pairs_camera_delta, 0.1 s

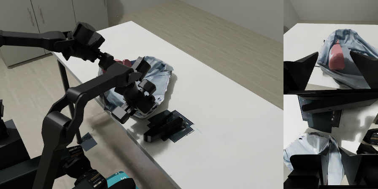R -16 58 1007, 18 51 84, -67 69 -27, 17. L -147 -156 1104, 58 7 81, 70 47 -54, 86. Camera 742, 0 -77 -64

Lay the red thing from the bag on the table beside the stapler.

R: grip=-17 | L: position x=+0 y=+3 z=-1 rotation rx=+0.9 ry=+0.6 rz=-0.6
